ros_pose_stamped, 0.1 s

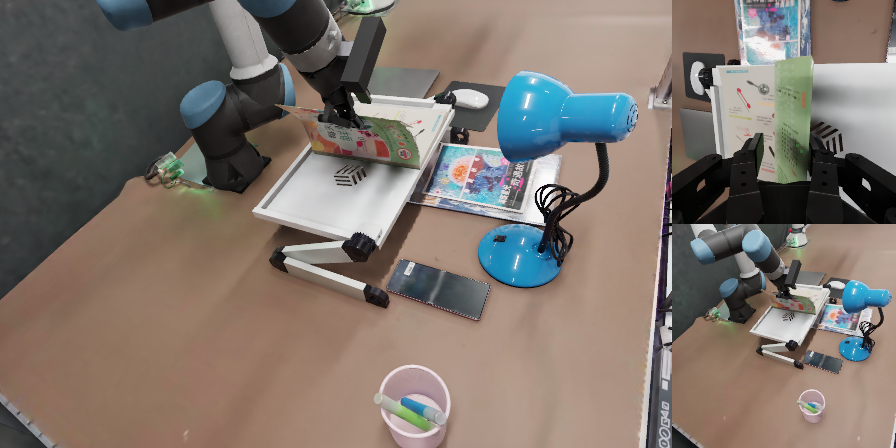R 436 -43 279, 2 48 -88, 1 -88 -48, 36. Camera 746 -544 634, -45 53 -72, 86 47 -19
pose: {position: {x: 0.4364, y: -0.0433, z: 0.2793}, orientation: {x: -0.969, y: -0.003, z: -0.010, w: 0.245}}
gripper: {position: 0.0363}

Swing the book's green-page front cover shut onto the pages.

pose: {position: {x: 0.4346, y: -0.0182, z: 0.2858}, orientation: {x: -0.980, y: -0.004, z: -0.010, w: 0.200}}
